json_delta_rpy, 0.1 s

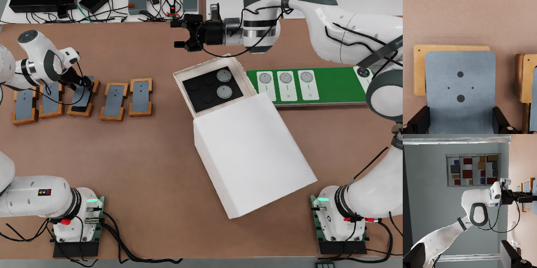R 526 111 401, -2 100 0, 0 0 -100, 89. L 523 578 67, 2 -6 -100, -10 -99 6, 73. Camera -76 3 1047, 35 2 -94, -1 -100 -2

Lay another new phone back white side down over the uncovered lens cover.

{"right": {"grip": 1.00}, "left": {"position": {"x": -0.4, "y": -0.6, "z": -3.9}, "rotation": {"roll": -0.1, "pitch": -0.1, "yaw": 0.0}, "grip": 0.70}}
